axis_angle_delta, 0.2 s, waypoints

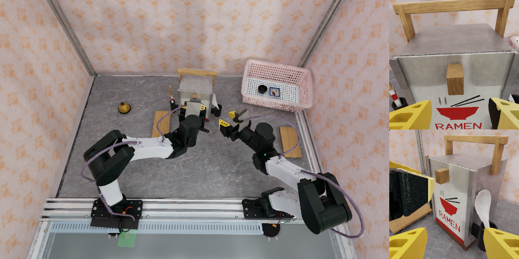R 316 -134 206, 76 65 -8, 65 -76 0, 50. L 375 -4 207, 98 -11 -15, -12 -99 -1, 49. Camera -165 -1 939, 50 -1 -86, 0 -100 1

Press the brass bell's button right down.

right position: 0.0 0.0 0.0; rotation: -0.36 0.15 -0.92 0.1; gripper: 5.0
left position: -0.1 0.2 0.2; rotation: 0.13 0.09 0.99 0.3; gripper: 5.0
